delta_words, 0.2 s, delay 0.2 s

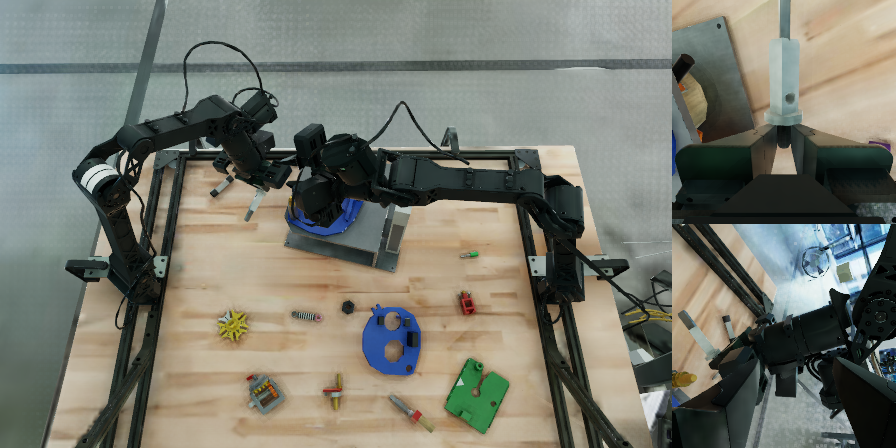R -94 740 461, -82 42 39, -19 -84 50, 43. L -177 935 542, 25 96 -14, -85 28 44, 10. Camera 1023, -1 90 43, 100 1 0

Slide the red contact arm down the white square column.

R right 102 near 38 tipaway 10 ccw 31 tipright 15 close 1 L right 39 up 70 ccw 3 tipright 13 close 10
